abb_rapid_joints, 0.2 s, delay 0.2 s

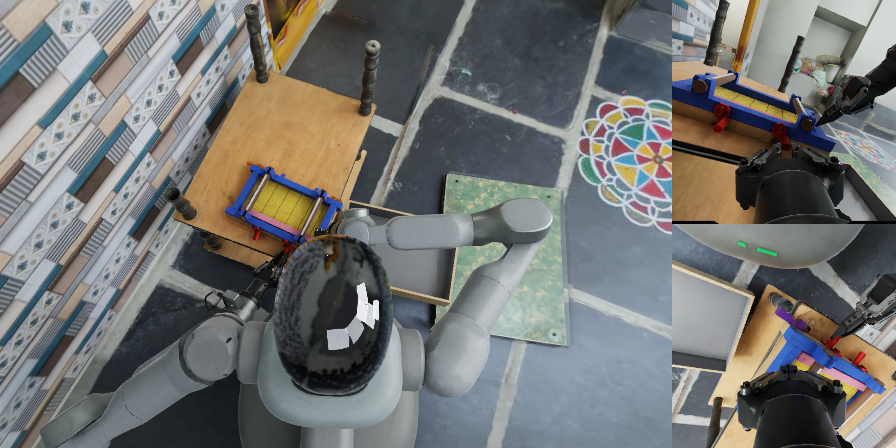R joints 32 59 -71 125 -30 2 -63, 355 67 414, 28 35 -89, -29 92 27, 0. L joints 123 -41 -26 -131 -44 -19 -5, 299 162 386, 88 -41 -25, -30 -88 37, 13. Camera -41 0 1533, 36 2 -93, 9 -100 2
T_ROB_R: MoveAbsJ [31.8,59.0,-71.4,125.0,-29.9,1.9,-63.0], vmax, fine, tool0;
T_ROB_R: g_MoveTo 0.0;
T_ROB_L: MoveAbsJ [123.2,-41.0,-26.3,-131.5,-44.2,-18.9,-5.4], vmax, fine, tool0;
T_ROB_L: g_MoveTo 12.8;

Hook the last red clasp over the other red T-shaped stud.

T_ROB_R: MoveAbsJ [31.7,59.0,-71.6,124.9,-29.7,2.1,-63.1], vmax, fine, tool0;
T_ROB_L: MoveAbsJ [122.4,-44.0,-24.4,-132.6,-30.7,-15.4,-11.7], vmax, fine, tool0;
T_ROB_L: g_MoveTo 0.0;
